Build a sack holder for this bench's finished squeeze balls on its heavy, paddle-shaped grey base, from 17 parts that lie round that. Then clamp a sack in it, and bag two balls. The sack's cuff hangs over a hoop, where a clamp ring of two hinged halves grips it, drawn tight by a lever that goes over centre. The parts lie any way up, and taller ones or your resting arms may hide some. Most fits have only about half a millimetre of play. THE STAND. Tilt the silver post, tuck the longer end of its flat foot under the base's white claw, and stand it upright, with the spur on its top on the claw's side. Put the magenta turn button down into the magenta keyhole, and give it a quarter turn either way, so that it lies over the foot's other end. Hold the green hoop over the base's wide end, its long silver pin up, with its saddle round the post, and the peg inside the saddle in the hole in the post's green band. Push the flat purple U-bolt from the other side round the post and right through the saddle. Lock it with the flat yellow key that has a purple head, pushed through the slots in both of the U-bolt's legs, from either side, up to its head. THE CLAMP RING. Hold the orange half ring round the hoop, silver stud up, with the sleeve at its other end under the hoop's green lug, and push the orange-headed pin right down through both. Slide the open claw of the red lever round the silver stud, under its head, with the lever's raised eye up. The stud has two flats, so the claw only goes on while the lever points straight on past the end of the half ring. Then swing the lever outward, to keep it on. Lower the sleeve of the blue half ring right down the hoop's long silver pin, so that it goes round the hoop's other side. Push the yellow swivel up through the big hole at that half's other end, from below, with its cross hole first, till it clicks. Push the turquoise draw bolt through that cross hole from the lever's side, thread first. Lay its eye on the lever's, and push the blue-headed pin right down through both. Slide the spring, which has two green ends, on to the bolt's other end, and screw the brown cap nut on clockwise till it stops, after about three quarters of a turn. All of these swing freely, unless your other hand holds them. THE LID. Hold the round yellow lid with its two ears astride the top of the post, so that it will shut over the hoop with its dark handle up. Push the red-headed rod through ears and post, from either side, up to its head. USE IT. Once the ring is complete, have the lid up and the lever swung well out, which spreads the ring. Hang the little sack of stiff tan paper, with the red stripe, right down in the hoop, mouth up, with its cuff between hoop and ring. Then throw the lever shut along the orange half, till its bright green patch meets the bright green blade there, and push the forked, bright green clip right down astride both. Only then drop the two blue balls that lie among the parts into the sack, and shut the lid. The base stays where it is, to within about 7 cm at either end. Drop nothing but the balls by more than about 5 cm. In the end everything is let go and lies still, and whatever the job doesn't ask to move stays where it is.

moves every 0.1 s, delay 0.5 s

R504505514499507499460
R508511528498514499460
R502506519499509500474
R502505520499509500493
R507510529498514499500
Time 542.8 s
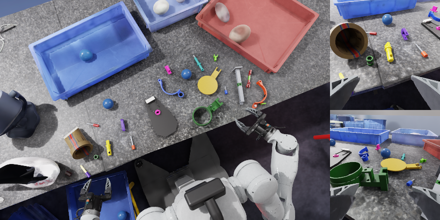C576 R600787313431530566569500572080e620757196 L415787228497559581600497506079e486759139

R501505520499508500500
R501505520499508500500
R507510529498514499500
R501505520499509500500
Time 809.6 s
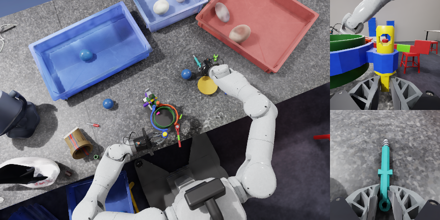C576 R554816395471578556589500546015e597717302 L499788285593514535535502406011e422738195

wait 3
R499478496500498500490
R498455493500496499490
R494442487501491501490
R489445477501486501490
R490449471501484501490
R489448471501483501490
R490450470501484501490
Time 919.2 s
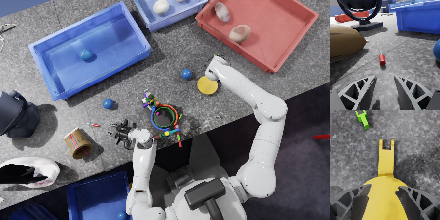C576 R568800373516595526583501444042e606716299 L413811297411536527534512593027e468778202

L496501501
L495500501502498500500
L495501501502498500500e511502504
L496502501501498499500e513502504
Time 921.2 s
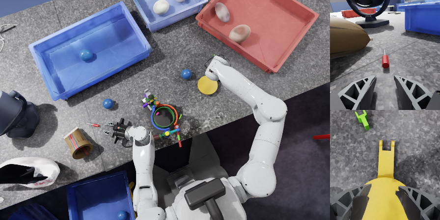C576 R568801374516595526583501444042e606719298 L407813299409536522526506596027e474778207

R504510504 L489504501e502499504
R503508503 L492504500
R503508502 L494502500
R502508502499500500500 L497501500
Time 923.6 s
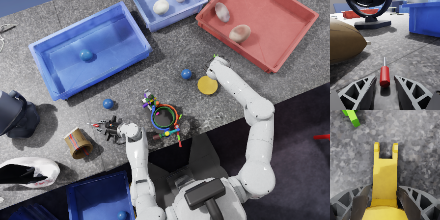C576 R573816379516596524582501443042e598726299 L397816302409535520524507597027e471776213

R501501500500500500468 L500500500500500500487
hold
hold
hold
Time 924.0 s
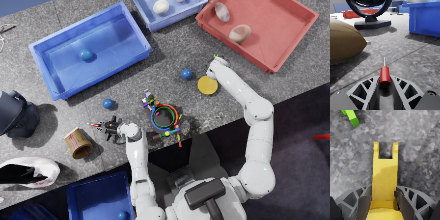C576 R573816379516596524582501443034e598727299 L396816302409535520524507597014e471776213

hold
R500495500 L501495500
R499489500500498500490 L501489500500502501490
R499484500 L502486501
R497481502501498500490 L502487500500502501490
R497481502501498500490 L503486501500503501490
R496481502501497500490 L502486500
R497481502 L503487501500502501490
R495482500501494499490 L506489503500506502490
R492483499501489499490 L509492503500510504490
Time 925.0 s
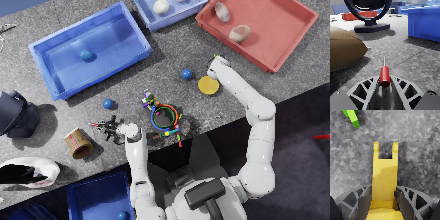C576 R573813379516596524584500445034e600725299 L397811302409534523526507596014e471777211

R491484499501487499490 L511493503500512505490
R495488500502492499490 L508496501499508503490
R495488500502493499490 L508495501499507503490
R493486499501490498490 L510492504500510504490
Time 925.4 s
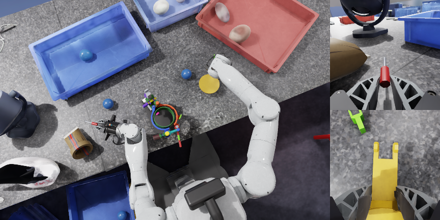C576 R572807378516595525587499450034e603722299 L398805303409532527531507595014e469777207

R491483499501488498490 L511492503500512505490
R494488500501492500490 L507496501500507503490
R495488500502492500490 L507496501499507503490
R495486499502489498490 L510492504500510505490
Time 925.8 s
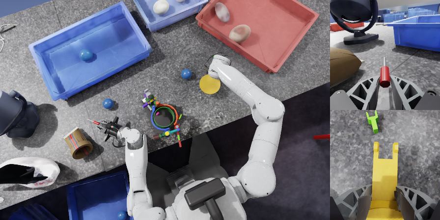C576 R570803377514595528592497462034e605720298 L401803303412528538541509591014e467778200

R491484498501488498490 L511492503500512505490
R494488499501493499490 L508496502500507503490
R494488500502493499490 L507495501500507503490
R494486499502489498490 L510493504500510504490
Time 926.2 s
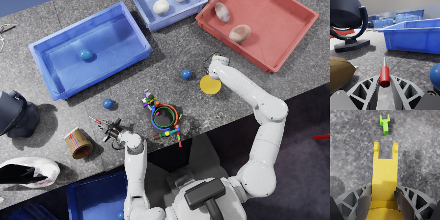C576 R568799376512594531597495476034e608718298 L404800305417523550554512584014e464777193

R492483499501487499490 L510492503499511505490
R495488500501493500490 L508495502500507503490
R495488500502493499490 L508495501500507503490
R493486499502489498490 L511493503500511504490
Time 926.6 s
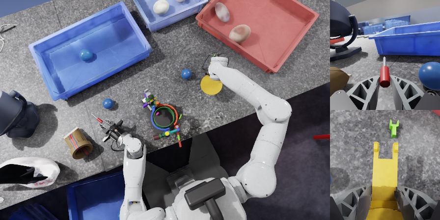C576 R566795375511594534599493490034e610716297 L408797306423519561563515576014e460776188

R492483499502488498490 L510491503500512505490
R495488500502493499490 L507495501500507504490
R494488499502493499490 L508495501500507503490
R493486498502489497490 L511494503499510504490
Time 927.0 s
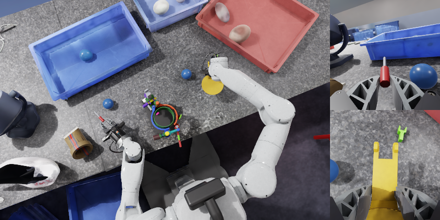C576 R564791374508593536599490504034e612714296 L411795307430516570571519567014e456773183

R492483499502488497490e502486499 L510492503499511505490
R495488500501493499490e501487500 L507495502500507503490e488490495
R496486501502493498490 L507495502500507503490e488490495
R494484500503490498490 L511493504500510504490
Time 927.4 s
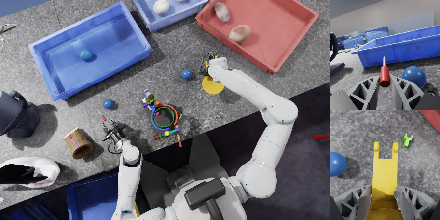C576 R562787374505592538598487517034e613712296 L414792308439512579579523557014e451770179

R491483499503488498490 L511490503500512505490
R495488500502493499490 L507494502500507503490
R494487499502493498490e501487499 L507495501500507503490
R493485499502489497490e501484499 L511494503500510504490
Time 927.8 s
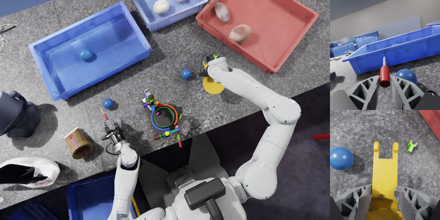C576 R560783373503592540594483530034e614709295 L417790309449510585584528547014e446766176

R492481500503488497490 L510492503500511505490
R495486500503493498490 L507495502500507503490
R495488499503493498490 L506494502500507504490
R494486499503490497490e501485498 L511492503500511505490
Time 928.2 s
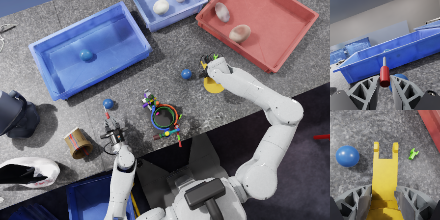C576 R558779372501591542589480542034e615707295 L421787311460507592588532535014e442762174

R492483499503488497490e500480497 L510491503500511505490
R495485501503493498490 L505494502500507503490
R494486500503493498490 L506494502500507503490
R493486499503489497490 L509493503500510504490
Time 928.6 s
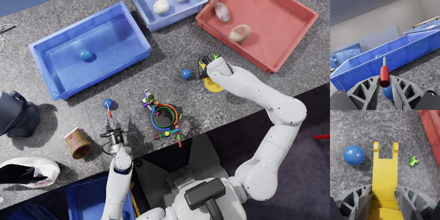C576 R556775371499590544582475552034e616704294 L424785311470506595589537525014e439759173

R491484498503488497490e499481496 L510491504500511505490
R495488499502494498490e497480497 L505495502500506504490
R495486501504493497490 L506495502500507504490
R492484500504489497490 L510494503500511504490
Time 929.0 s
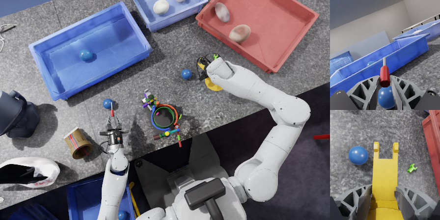C576 R553770371496588547572470563034e616698293 L428782312485505599590542512014e435755172

R491484497503488496490 L508491503500511505490
R491484498504489496490e496477495 L509491503500511505490
R489485497505488496490e493473494 L510491503500512505490
R491483499506488495490 L509491503500511505490
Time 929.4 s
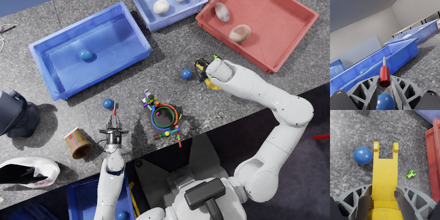C576 R551766370494587549562465571034e616693292 L432780313498505600588547500014e433751173

R490485498505489495490 L509491504500511506490
R488486497504488495490 L510491504500512506490
R488487497504488496490e490476494 L508491503500511505490
R488487497505489496490e489473492 L508491503501511505490
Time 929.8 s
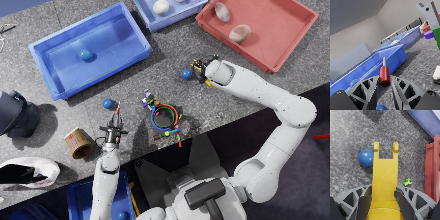C576 R548763368490586550548460578034e615689291 L436777314513505599584552487013e431749174

R490486497506489494490 L509491504501512505490
R489487497505489495490 L509491504500511505490
R488490497505489495490 L509491504500511505490e495495514
R486490496505489495490e489482494 L510491504500512505490
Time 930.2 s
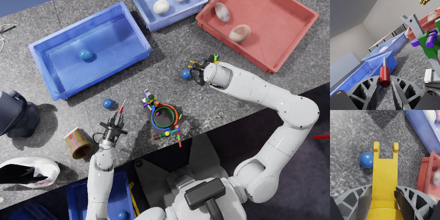C576 R544758367488584553531453582034e613682290 L440773316529507595577558472013e429747177

R486491495505489495490e488481493 L509491504500511505490
R487489496505489495490 L509490504501511504490
R487491496505489495490 L510490504500511504490
R486491496506489495490 L509491505500511505490
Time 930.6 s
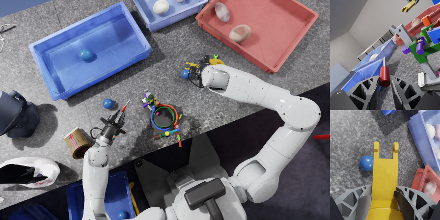C576 R540754366485581557512445582034e609674287 L445770316546510588565564459013e427746182

R488493495504491495490 L511491506501508504490
R489494496503492496490 L511494508501505502490
R490493497504493497490 L513497507500505502490
R490494497504493497490 L513497508500505502490
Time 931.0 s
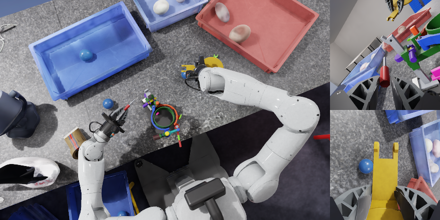C576 R535752364482579558497440580034e605669286 L449767317558514580554567449013e426745187

R490494497504493497490 L512496507500505502490
R489494496504492496490 L507498504
R486494495505490495490 L502499502
R485494495506490495490
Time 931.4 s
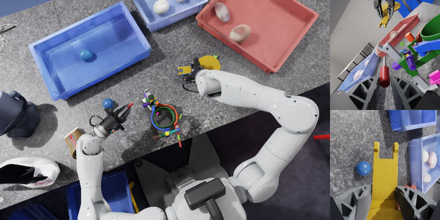C576 R530750362480577560482437575034e602666285 L454764320567517573544570443013e426745194

R490495496504494497490
R490495496503493497490
R487494496505491495490
R485494495506490495490
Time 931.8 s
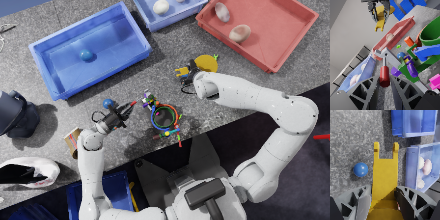C576 R526749361477575562469434568034e600664284 L457763321569518570541570442013e427746198

R489495496504493497490
R490494496504494496490
R487494495505492495490
R484494494505490495490
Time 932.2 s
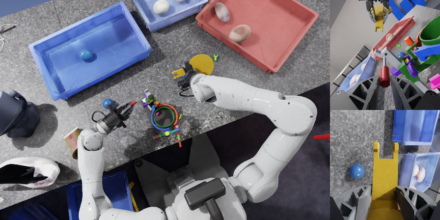C576 R522748359475573564458433561034e597662283 L457763321569518570540570442013e427746198

R489495496504493496490
R490495496504494496490
R488494495505492495490
R485494494506490494490
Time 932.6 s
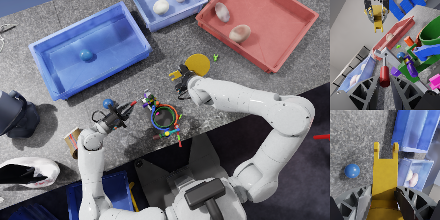C576 R518747358474571565449432553034e593660283 L457763321569518570540570442013e427746198

R490495496504493496490
R490495495504494496490
R487494495506492495490
R484494494506491494490
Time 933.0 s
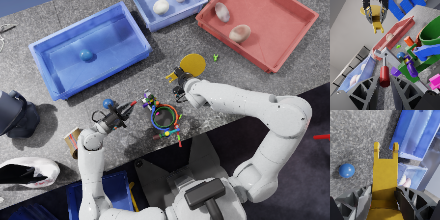C576 R514746356471569566439434543034e590658281 L457763321569518570540570442013e427746198

R489495496504494496490
R490495496504494496490e496498498
R487494495506492495490e494498497
R484495493506491495490
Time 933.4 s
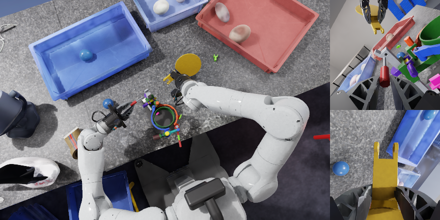C576 R509745354469567568429436530034e585656280 L457763321569518570540570442013e427746198

R489497494504494496490
R489496495504494496490
R486494494506492495490
R485493494507491494490
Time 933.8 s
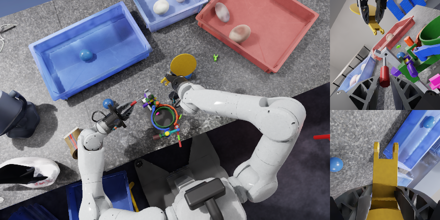C576 R505743353468565569423440520034e582655279 L457763321569518570540570442013e427746198

R489495495505494496490
R489495495505494496490
R487494495506492494490
R486494494507492494490
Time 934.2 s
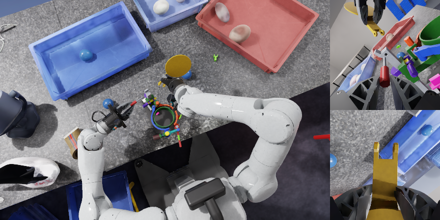C576 R500743351465562570416445507034e577654277 L457763321569518570540570442013e427746198

R490495496505495496490
R489495496505494496490
R487494495506493495490
R486493494507492494490
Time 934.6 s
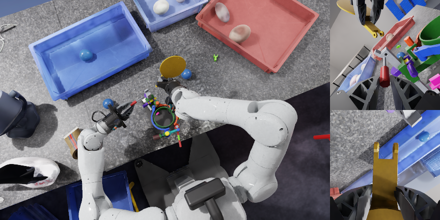C576 R496742349463560571413451496034e573653275 L457763321569518570540570442013e427746198

R489494496505494496490
R490494497505495496490
R487494496507493495490
R485493494508492494490
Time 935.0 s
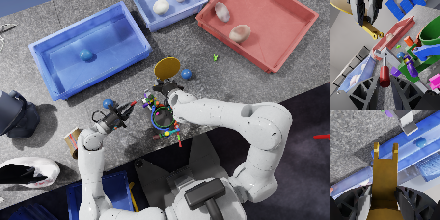C576 R491741347461557572410460483034e568651272 L457763321569518570540570442013e427746198

R490494496505495496490
R490494497505495496490e495500497
R487494496506493495490e494500496
R486495494506493495490
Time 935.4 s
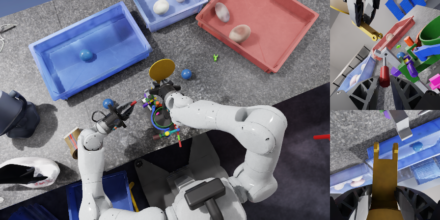C576 R486740345458555572409468472034e564651270 L457763321569518570540570442013e427746198

R489496495505494495490
R490495496505495496490
R490494497505495497490
R491494497505496497490
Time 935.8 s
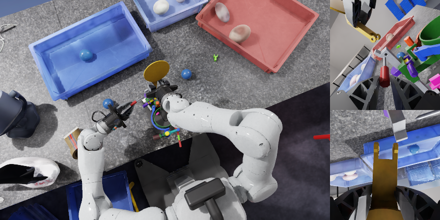C576 R483738343456552573410477463034e560650268 L457763321569518570540570442013e427746198

R492494498504496497490
R492495497504496497490
R493495498503497497490
R495496499502498498490
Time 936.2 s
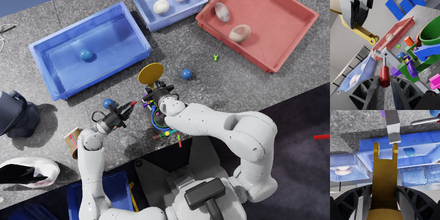C576 R478738341454551573413487453034e556650265 L457763321569518570540570442013e427746198

R496497499502498500490
R497499498502498500490
R498502498502498499490
R498503498
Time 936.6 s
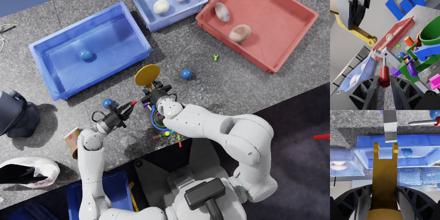C576 R475738340453550573414493449034e554650263 L457763321569518570540570442013e427746198

R498503498501499499490e501502504
R498503498501498499490e501502505
R497503497
R497503497501499499490
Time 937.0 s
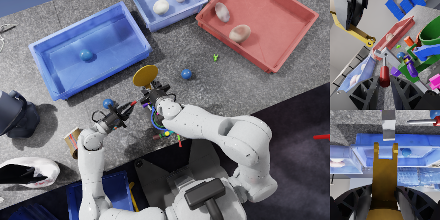C576 R474737340451548573416495447034e553651263 L457763321569518570540570442013e427746198

R498503497
R497503497501498499490
R497503498501498499490
R498503498501498499490
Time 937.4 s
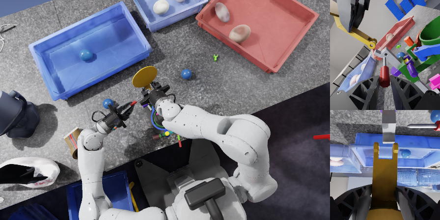C576 R473739339451548573416497445034e552651264 L457763321569518570540570442013e427746198

R499501498e502501504
Re503501504
hold
hold
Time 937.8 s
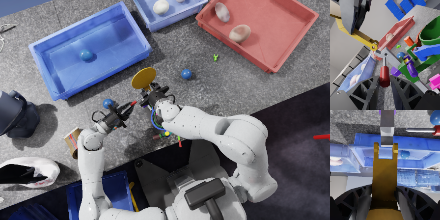C576 R473740338450548572417499444034e551652264 L457763321569518570540570442013e427746198

hold
R500503498502500502490
R500506497504500503490
R501510496
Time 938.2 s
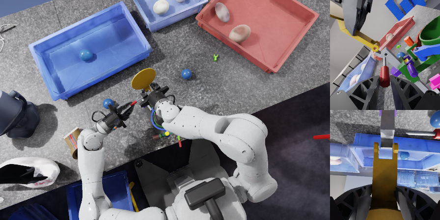C576 R473741338450548572418500443034e551652264 L457763321569518570540570442013e427746198

R502506498
R502505498
R502506498
R500503500
R500502500
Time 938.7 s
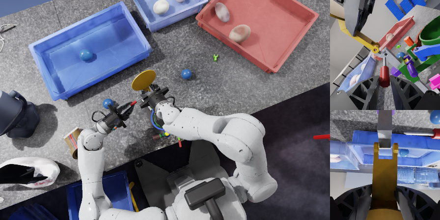C576 R472741338448543574418499443034e550653265 L457763321569518570540570442013e427746198

R501502500e504502507
Re504503508
R500503499
R499503499
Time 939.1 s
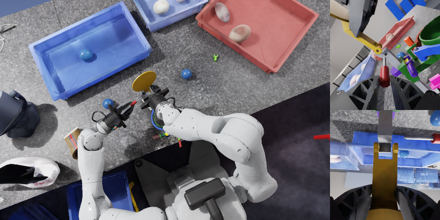C576 R473743337449544574418500443034e550654265 L457763321569518570540570442013e427746198

R500503499
R500503499
R500504499
R500505499
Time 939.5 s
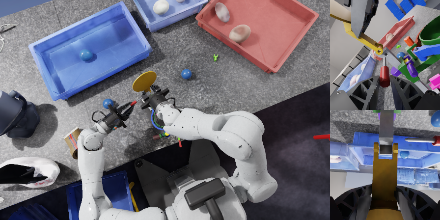C576 R473743337449544574418500443034e550654267 L457763321569518570540570442013e427746198

R500504499
R500502499
Re502502504
Re502502504
